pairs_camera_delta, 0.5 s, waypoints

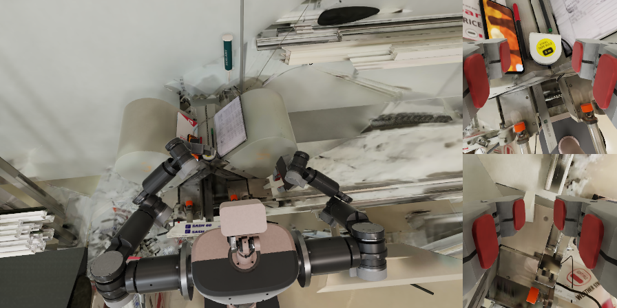R 250 158 1495, -6 36 93, 31 89 -32, 42. L -140 -15 1367, 13 4 99, 98 15 -14, 82. Camera 1428, -3 -56 -83

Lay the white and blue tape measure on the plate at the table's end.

R: position x=-15 y=+4 z=+27 rotation rx=-0.2 ry=+1.4 rz=+2.0 grip=-1 | L: position x=+14 y=-9 z=+34 rotation rx=+0.9 ry=+0.5 rz=+0.2 grip=+2
